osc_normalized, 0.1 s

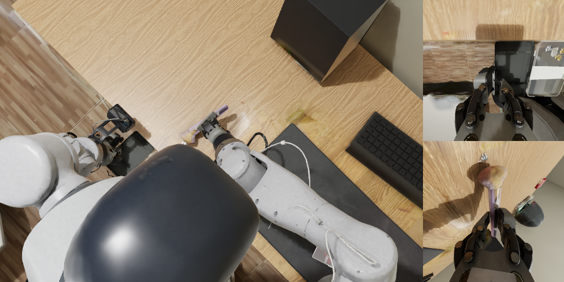R 319 151 58, 20 67 -72, -15 74 65, 18. L 109 286 -6, 36 0 -93, 0 -100 0, 1. Camera 143 -32 1275, 12 12 -99, 70 -72 0

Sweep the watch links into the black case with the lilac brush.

[-0.100, 0.000, -0.003, 0.000, 0.000, 0.000, 1.00, 0.000, 0.000, 0.000, 0.000, 0.000, 0.000, 1.00]
